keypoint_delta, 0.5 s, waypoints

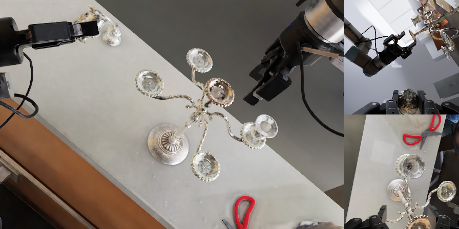R 373 551 384, -15 98 -14, -38 -19 -91, 68. L 63 537 420, 93 -27 24, 10 84 54, 34. Camera 847, 32 83 45, 93 -36 0

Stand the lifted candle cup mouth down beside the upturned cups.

R539523440562487515512522555 L500500500497472482504529519
